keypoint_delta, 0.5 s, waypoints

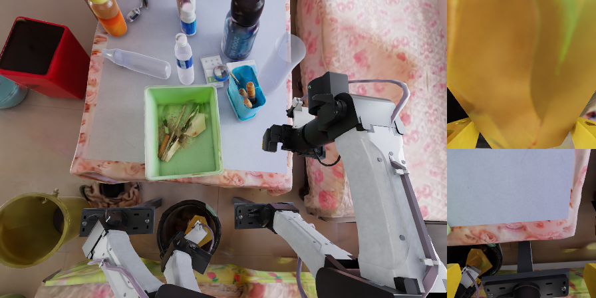R 237 473 94, 1 100 -2, 99 -1 -12, 94. L -54 812 -266, 2 96 -29, 72 -21 -66, 70. Camera 1140, 12 98 18, 99 -12 0

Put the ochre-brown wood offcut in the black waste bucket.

R500500500495500500504500499 L490645505460513532516491479
